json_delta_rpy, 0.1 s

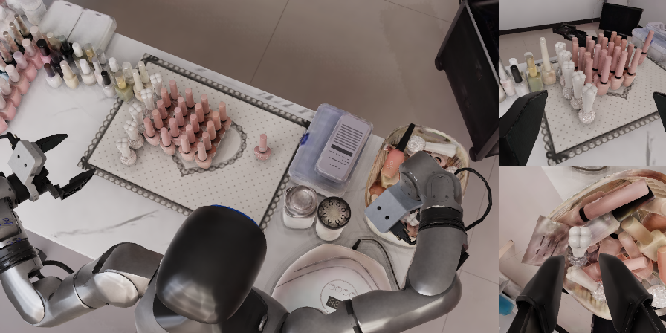R 302 -232 141, 0 -16 -99, 55 82 -13, 27. L 166 343 160, 86 -46 -23, -47 -88 4, 82. Camera -163 -116 1320, 34 14 -93, 38 -93 0

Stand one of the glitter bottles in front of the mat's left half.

{"right": {"position": {"x": -0.1, "y": -0.5, "z": -0.4}, "rotation": {"roll": 0.2, "pitch": -0.2, "yaw": -0.1}, "grip": 0.34}}
